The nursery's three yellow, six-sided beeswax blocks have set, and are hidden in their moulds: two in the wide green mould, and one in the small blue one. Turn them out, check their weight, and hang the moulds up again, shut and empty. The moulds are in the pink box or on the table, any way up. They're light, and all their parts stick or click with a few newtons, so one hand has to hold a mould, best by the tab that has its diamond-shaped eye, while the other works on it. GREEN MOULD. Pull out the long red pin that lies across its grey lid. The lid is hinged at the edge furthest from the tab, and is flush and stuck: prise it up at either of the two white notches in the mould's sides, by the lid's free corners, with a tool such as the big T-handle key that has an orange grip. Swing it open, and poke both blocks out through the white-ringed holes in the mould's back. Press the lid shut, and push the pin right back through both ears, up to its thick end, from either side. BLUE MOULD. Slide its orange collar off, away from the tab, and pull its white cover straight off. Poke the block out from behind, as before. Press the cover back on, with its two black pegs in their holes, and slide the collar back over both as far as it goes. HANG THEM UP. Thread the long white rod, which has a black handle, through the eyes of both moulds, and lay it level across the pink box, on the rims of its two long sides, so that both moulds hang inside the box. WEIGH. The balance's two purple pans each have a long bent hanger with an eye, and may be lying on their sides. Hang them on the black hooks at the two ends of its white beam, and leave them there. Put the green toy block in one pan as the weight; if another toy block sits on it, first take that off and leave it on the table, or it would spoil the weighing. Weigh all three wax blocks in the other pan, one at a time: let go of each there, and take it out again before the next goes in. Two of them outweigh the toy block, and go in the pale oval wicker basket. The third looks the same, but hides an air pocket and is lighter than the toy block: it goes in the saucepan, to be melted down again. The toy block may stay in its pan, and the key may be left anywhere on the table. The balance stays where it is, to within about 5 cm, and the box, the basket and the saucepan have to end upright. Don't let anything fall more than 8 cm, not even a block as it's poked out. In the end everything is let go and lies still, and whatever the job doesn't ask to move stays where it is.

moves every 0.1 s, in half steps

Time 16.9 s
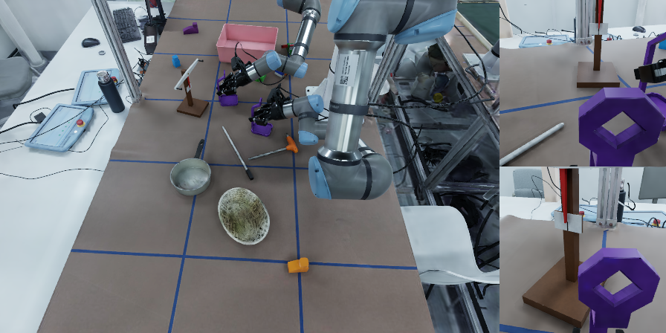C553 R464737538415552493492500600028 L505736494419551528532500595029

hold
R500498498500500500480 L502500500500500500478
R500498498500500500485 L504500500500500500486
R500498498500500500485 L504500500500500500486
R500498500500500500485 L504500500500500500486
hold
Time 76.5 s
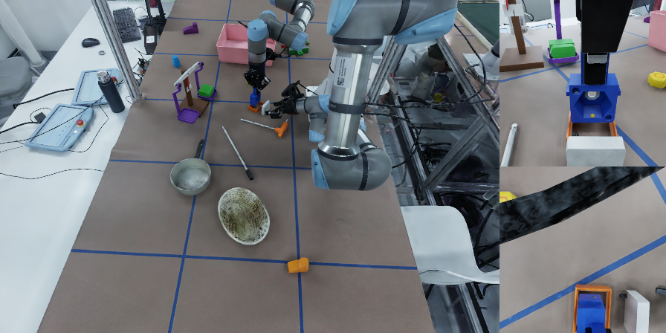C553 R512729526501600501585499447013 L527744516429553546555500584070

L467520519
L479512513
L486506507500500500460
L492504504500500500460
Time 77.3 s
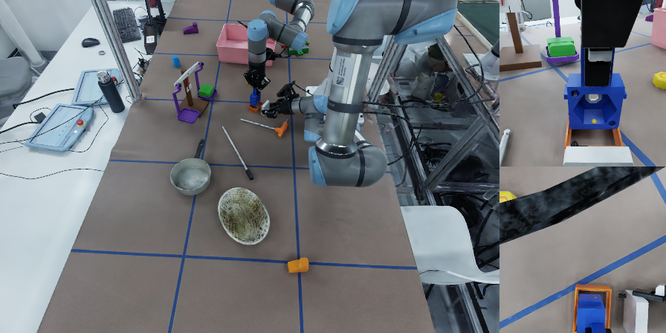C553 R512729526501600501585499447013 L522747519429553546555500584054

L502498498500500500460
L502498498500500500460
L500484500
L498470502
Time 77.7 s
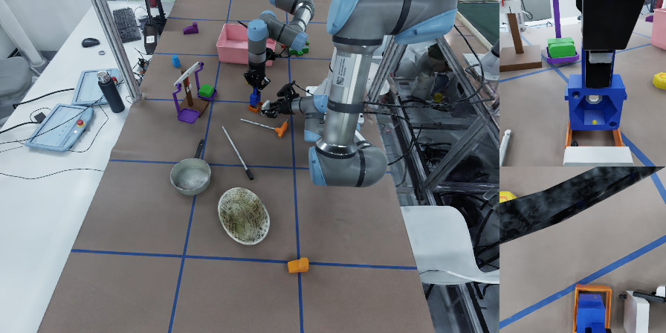C553 R512729526501600501585499447013 L522746518429553547555500584054

L490458508
L485450513
L473456517
L465466522500498500490
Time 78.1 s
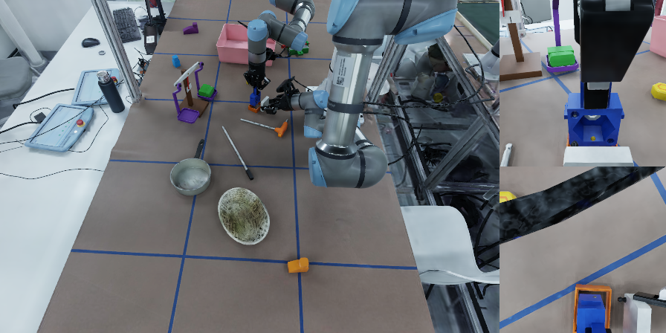C553 R512729526501600501585499447013 L521741520429553546555500584054

L471478517
L479486515
L488492511
L494496506
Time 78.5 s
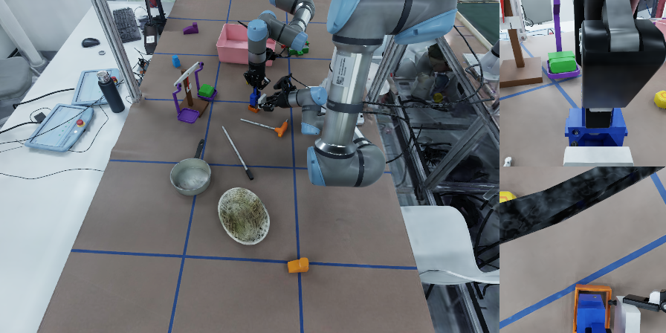C553 R512729526501600501585499447013 L518739521429553546554500584054

L496498504
L498498504
L498500502
hold
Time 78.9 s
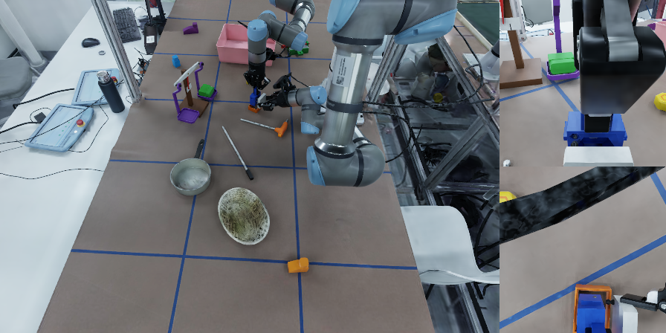C553 R512729526501600501585499447013 L518738522429553546554500584054

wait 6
L500500500
L498502502
hold
hold
L494500504
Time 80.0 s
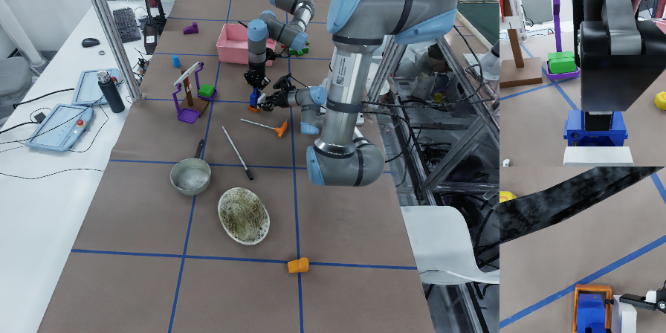C553 R512729526501600501585499447013 L517739522429553546554500584054

L490498506
L486498509
L484498511
L483498513
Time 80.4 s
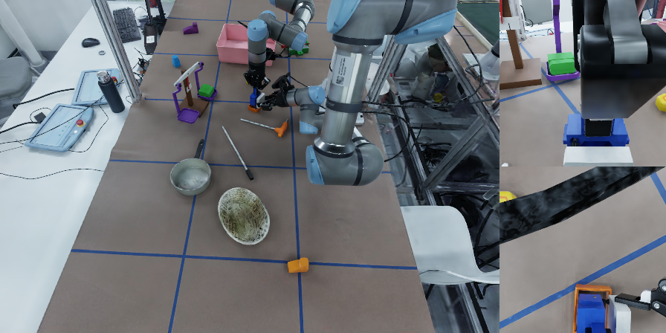C553 R512729526501600501585499447013 L516739523429553546554500584054

L481500513
L484500511
L488500507
L492500504
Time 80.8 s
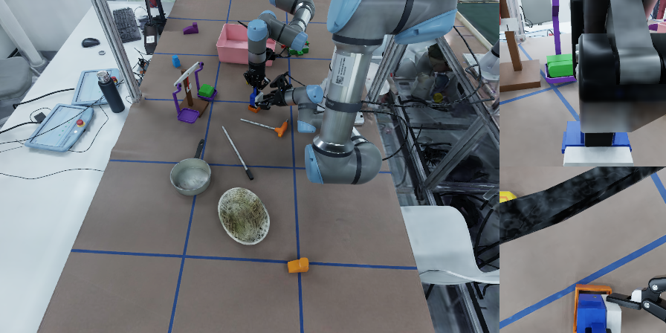C553 R512729526501600501585499447013 L514739524429553546554500584054

L496500502
hold
hold
hold
L500500500500500498517
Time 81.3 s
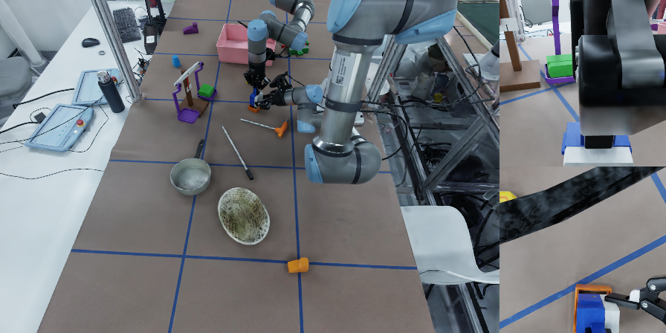C553 R512729526501600501585499447013 L514739524429553546554500584054

L500500500500500498517
L500500500500500498517
L500500500500500498517
L500498500500500500514
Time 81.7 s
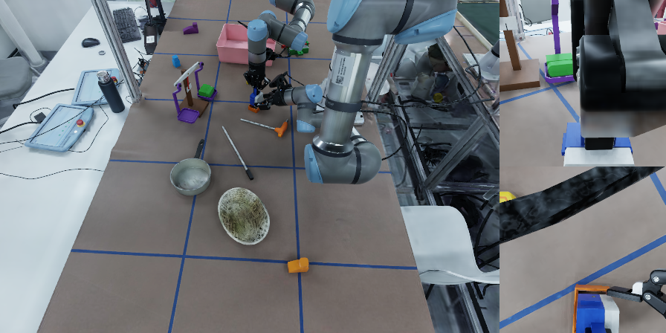C553 R512729526501600501585499447013 L514739524429554546554499584070

hold
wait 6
L494520504500502500505
L486540509500504500505
L486554509500504500506
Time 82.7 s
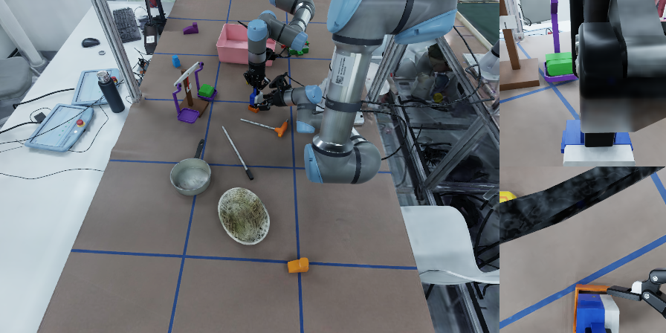C553 R512729526501600501585499447013 L514740524429553546554500584070

L484558509500504500506
L488554505
L492552504
L494538502
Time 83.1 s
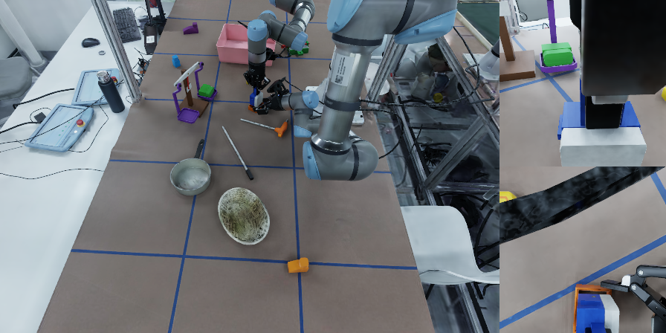C553 R512729526501600501585499447013 L512747525430553547556500583076

L496524502
L496514500500500502460
L496506500500500502460
L496502500500500502460
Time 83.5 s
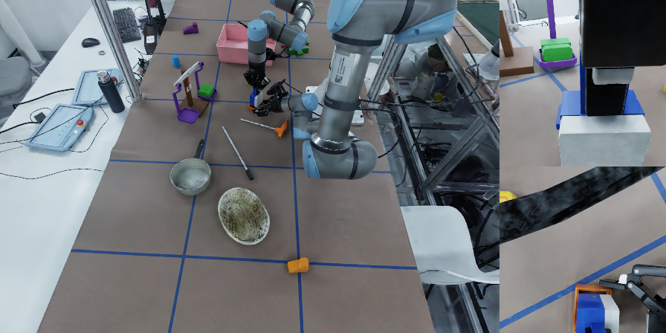C553 R512729526501600501585499447013 L512750525430553547556500583070

hold
L498500502500500500460
L498500500500500500460
L502496500500496500460
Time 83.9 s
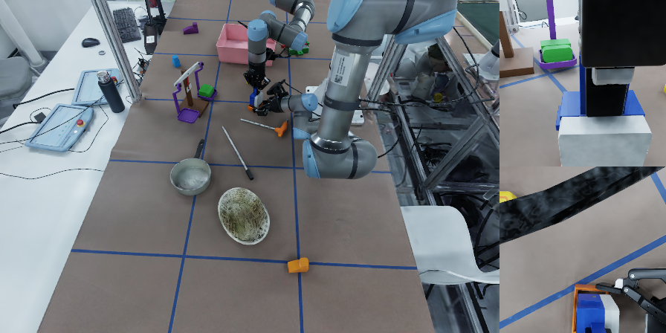C553 R512729526501600501585499447013 L512750525430553547556500583063

L504490500502494500490
L504490500502494500490
L506492500
L506494500
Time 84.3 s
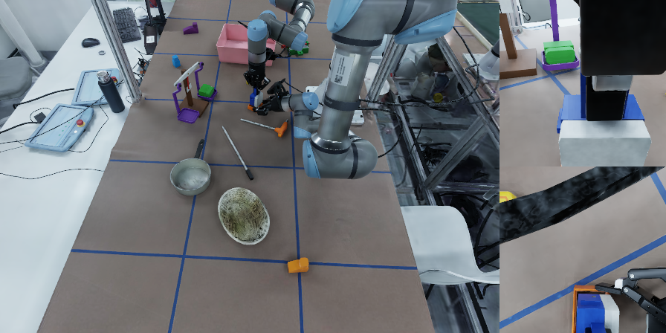C553 R512729526501600501585499447013 L512749525428552546554500584063

L504498500
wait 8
L500498500
L500496500
hold
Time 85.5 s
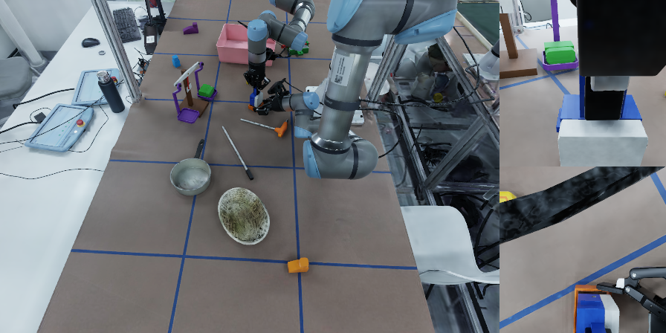C553 R512729526501600501585499447013 L512748525428552546554499584063

hold
L500494500
L500488500
L500482500
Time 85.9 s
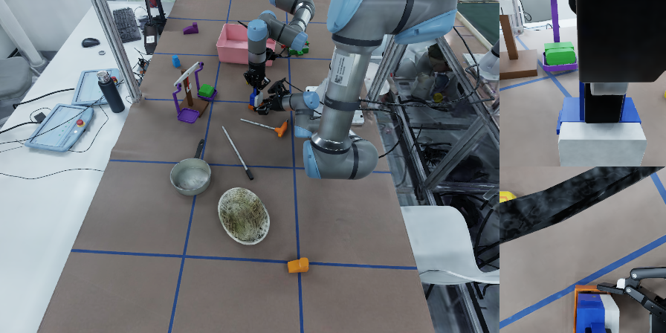C553 R512729526501600501585499447013 L512748525428552546554499584063

L500478500
L500468500
L500460498
L500454498
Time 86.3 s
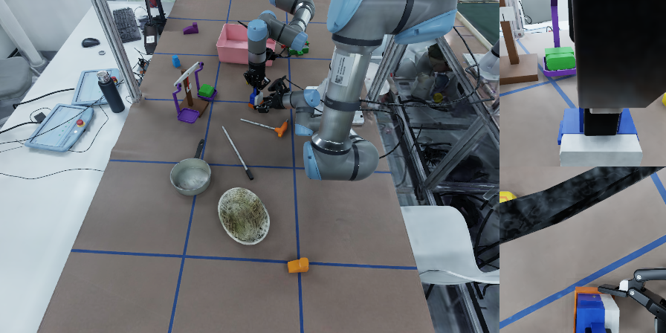C553 R512729526501600501585499447013 L512745525428552546554499584063

L500452498
L500454498
L500458500
L498470500
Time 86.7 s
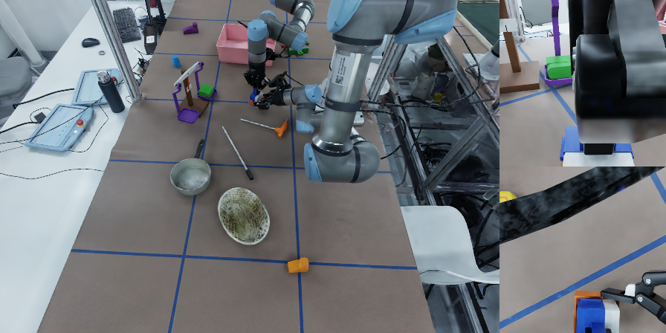C553 R512729526501600501585499447013 L513739525428552546554499584063

L498480500
L498490500
L498494500
L498496500
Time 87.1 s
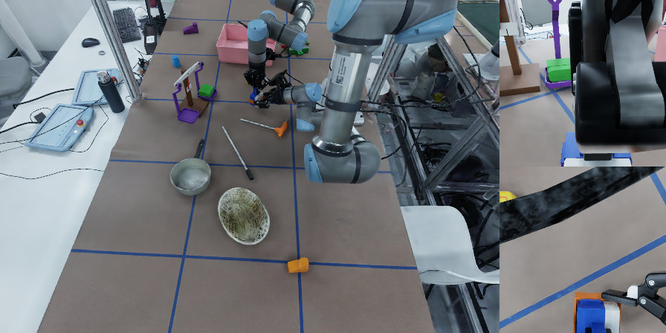C553 R512729526501600500585499447013 L513737525428553546554500584063

L498496500
L498496500
L498498500
L498498502
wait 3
L498498502500500502514
L498498502500500502513
L500498500500500502513
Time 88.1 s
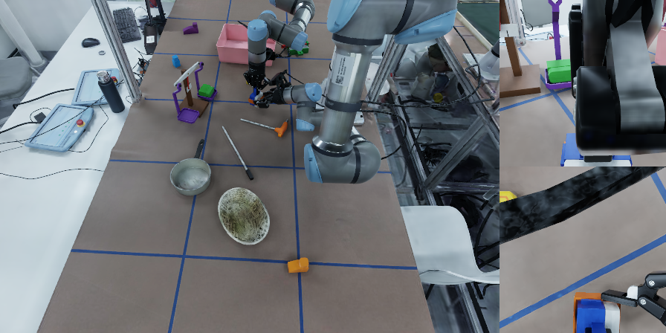C553 R512729526501600500585500447013 L512737525428552546554500584065

L500500500500500502513
L502502500500500500510
L504508496
L504508496
L504506498
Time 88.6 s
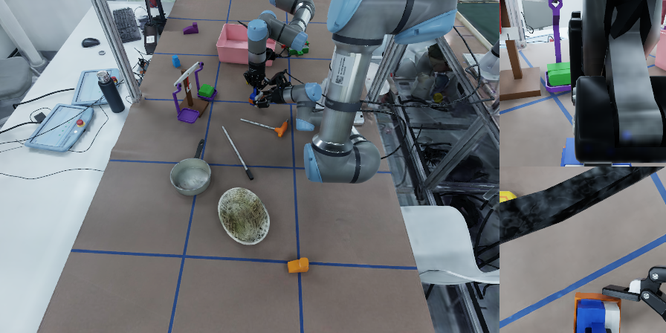C553 R512729526501600500585499447013 L512736525428551546554500584077

L504506498
L502504498
hold
hold
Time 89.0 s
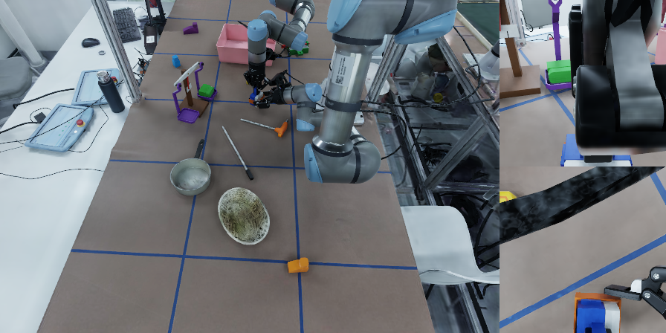C553 R512729526501600500585499447013 L512737525428552546554500584077

L516486489
L531470481
L547452472
L557440465
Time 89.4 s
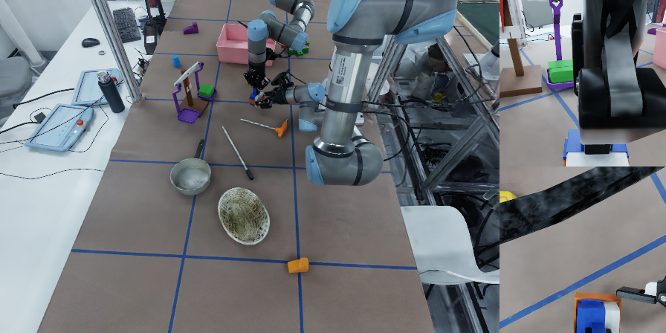C553 R512729526501600501585499447013 L516735523428552546554500584077

R519502529500478500490 L560422463
R539504558500456500490 L560408463
R568504601500422500490 L557400465
R590504634500396500490 L551396468
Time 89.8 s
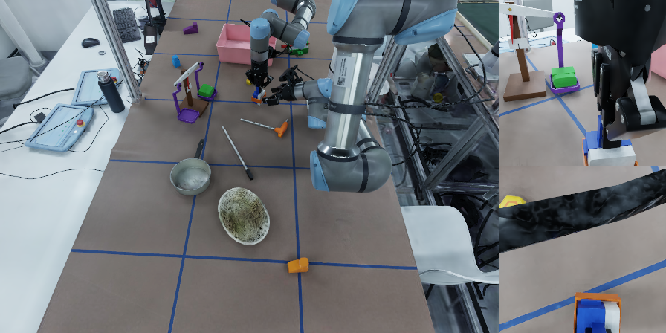C553 R516730533501600501592499461013 L523725519428552546554500584077

R605504658500378500490 L537420476
R616504671502368500490 L523444485
R620502677502362500490 L512466491
R622502681502360500490 L506482496
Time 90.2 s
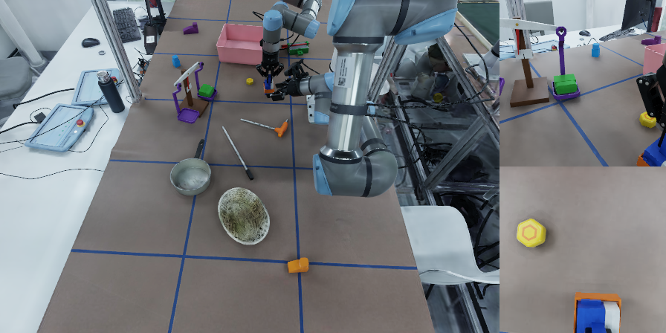C553 R529731553501600502599499514013 L527717516428552546554500584077

R622502683502358500490 L502490498
R622502683500358500490
R609508663500372500490
R596514644500386500490 L496506502
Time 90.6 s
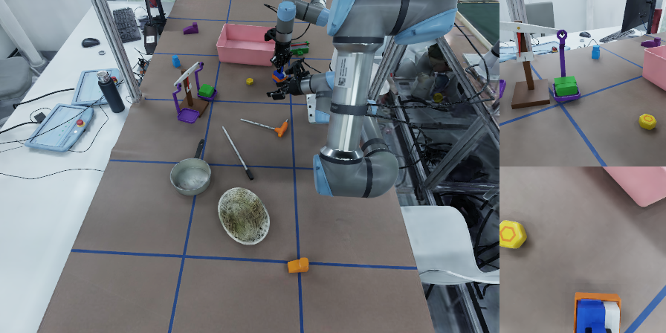C553 R544733574500600503575499566013 L527716516428552546554500584077

R566526601500420500490 L496506502
R543536562500448500490 L496506502
R521530533500472500490 L496504502
R511522514498486500490
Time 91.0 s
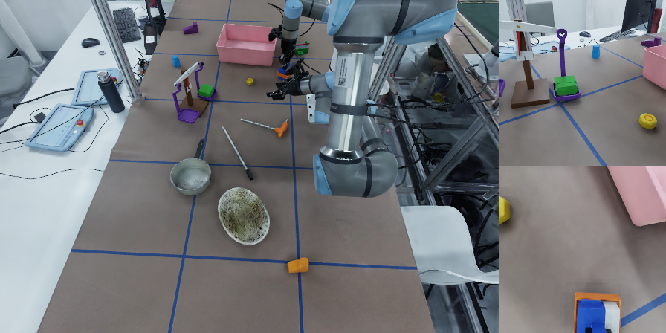C553 R550736584499600503555498583013 L527716516428552546554500584077

R504514506500494500517
R502508502500496500517
R500504502500498500517
R500502500500498500517
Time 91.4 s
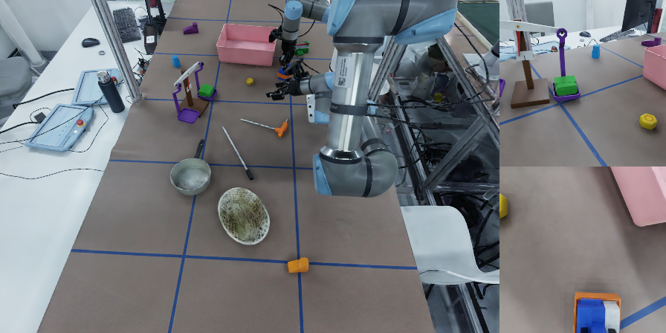C553 R551737585499600503554498584021 L527717516428552546554500584077

R500500500500500500508
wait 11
R500468500
R500438500
R509412514504482494500
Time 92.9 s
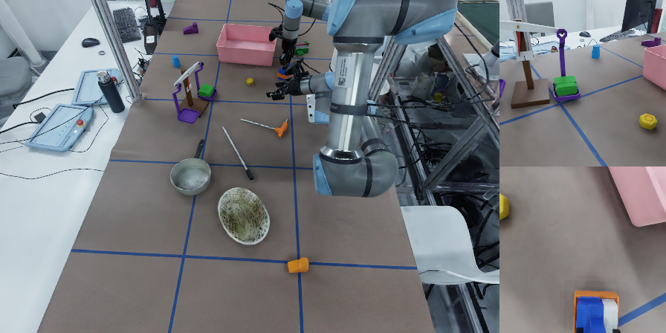C553 R551734585499600503553498584029 L527716516428552546554500584077

R515398527507464488500
R528422555515430477500
R541450578521402467500
R550478596526380459506
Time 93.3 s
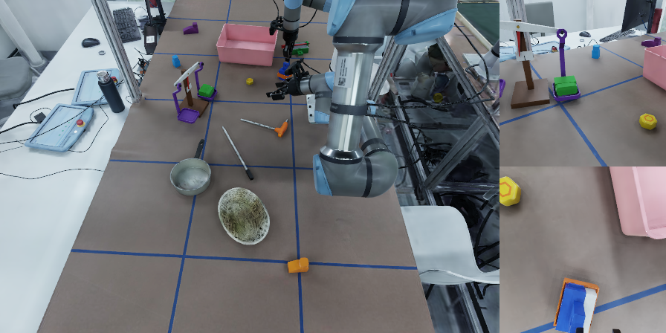C553 R553725589504600507536492593029 L527716516428552546554500584077

R557496606528368455506
R559506612530362451508
R559510614532358449508
R561512615532358449505
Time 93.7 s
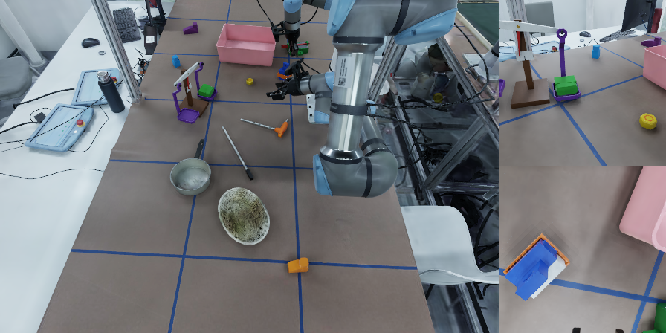C553 R561725603514595528472477593036 L527716516428552546554500584077

R559512616534356448500
R559512616534356448505
R557514616534356448505
R557514616534356448500
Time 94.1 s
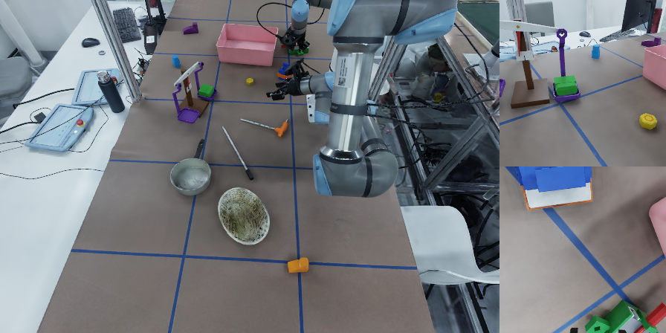C553 R568727617510587549420478556041 L527716516428552546554500584077

R555514616534356448500
R553512608532364453500
R548512600530372455500
R535508573521406467500
